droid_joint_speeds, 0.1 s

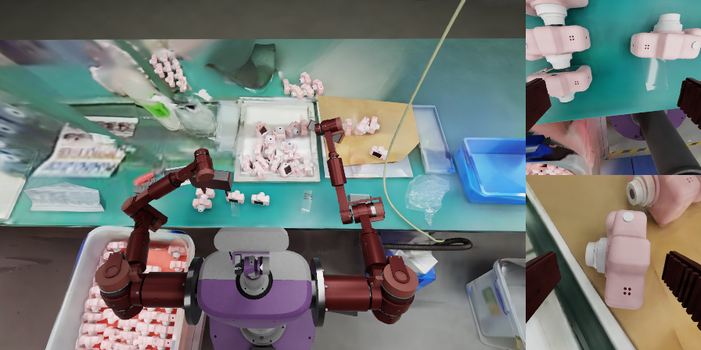R joints 162 -87 -108 -49 -7 84 40, 789 -334 82, 52 -34 -78, -53 -85 1, 74. L joints 19 78 -33 -100 -68 119 -67, 437 195 131, 0 -1 -100, -13 -99 1, 92. Camera -113 -39 1284, 48 3 -88, 2 -100 -2

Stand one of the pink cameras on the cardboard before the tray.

[-0.01, -0.01, -0.01, 0.18, 0.00, -0.19, 0.04, 0.21, 0.00, 0.00, 0.00, 0.00, 0.00, 0.00, 0.00, 0.00]
